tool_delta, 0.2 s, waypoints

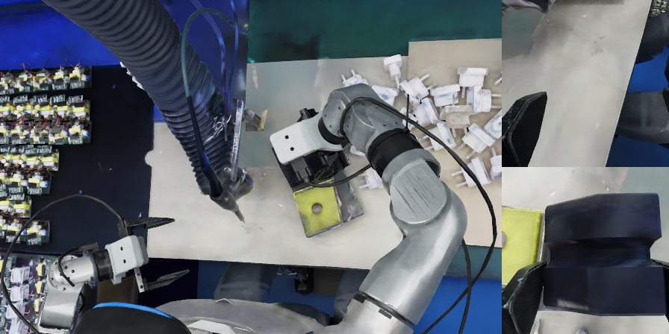R -150 807 124, -52 82 -24, -39 2 92, 74. L -372 776 -24, 75 62 24, 30 0 -95, 82. Camera 860, -29 95 13, 96 29 0

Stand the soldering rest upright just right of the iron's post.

R491534489485501519487 L500500500500500500501
